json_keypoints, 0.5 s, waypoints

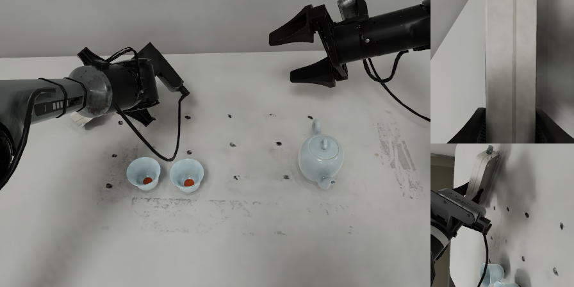R 512 -123 147, 20 87 -45, 12 -48 -87, 100. L 539 199 54, 62 41 -67, -38 -59 -71, 28. Camera 68 1 533, 58 0 -82, -2 -100 -1
{"right": {"points": [487.7, -226.9, 201.5, 504.5, -93.8, 198.9, 519.1, -151.6, 95.0]}, "left": {"points": [464.3, 148.8, 133.8, 529.5, 184.4, 36.5, 547.6, 212.8, 70.8]}}

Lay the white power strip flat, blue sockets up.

{"right": {"points": [487.7, -226.9, 201.5, 504.5, -93.8, 199.0, 519.1, -151.6, 95.1]}, "left": {"points": [466.6, 146.8, 128.2, 539.3, 194.0, 44.6, 546.1, 205.6, 59.4]}}
